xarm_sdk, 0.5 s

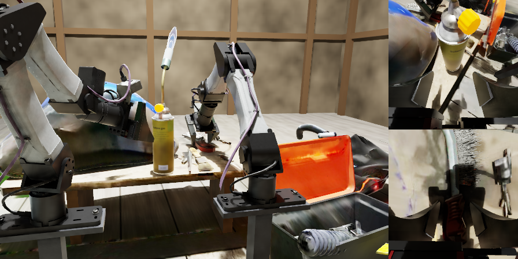R 557 -222 18, 63 7 -78, 11 -99 0, 67. L 254 31 130, 49 -81 -32, -86 -52 1, 87. Camera -601 72 336, 95 -22 -22, -22 -97 1
right.set_servo_cartesian([557.4, -222.5, 18.2, -179.8, -39.2, 6.5])
right.set_gripper_position(654)
left.set_servo_cartesian([254.1, 31.1, 130.1, 178.3, -71.4, -57.3])
left.set_gripper_position(846)

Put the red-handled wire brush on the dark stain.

right.set_servo_cartesian([530.2, -224.2, 70.7, -179.5, -41.3, 6.4])
right.set_gripper_position(666)
left.set_servo_cartesian([253.8, 30.9, 130.2, 178.3, -71.4, -57.3])
left.set_gripper_position(850)
